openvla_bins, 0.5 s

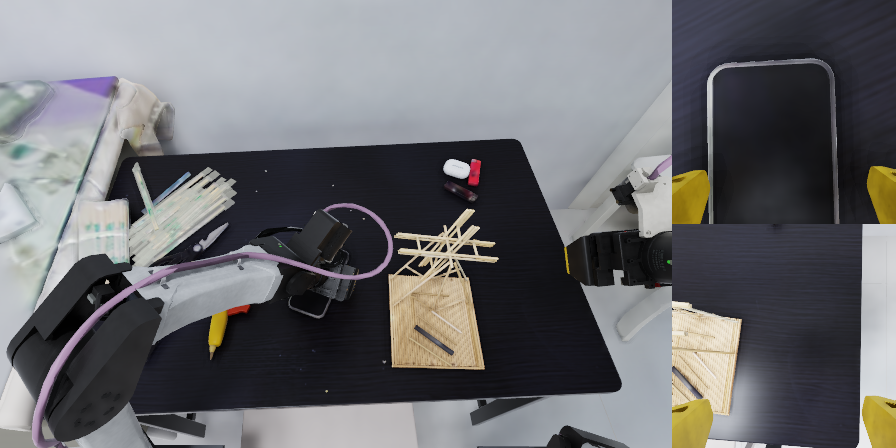R 362 42 510, -6 5 100, 99 -9 7, 77. L -23 94 751, 20 12 97, 93 30 -22, 82. Camera 712, -3 -55 -83

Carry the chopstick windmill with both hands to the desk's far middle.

116 166 169 164 93 84 127 138 146 109 165 155 155 137
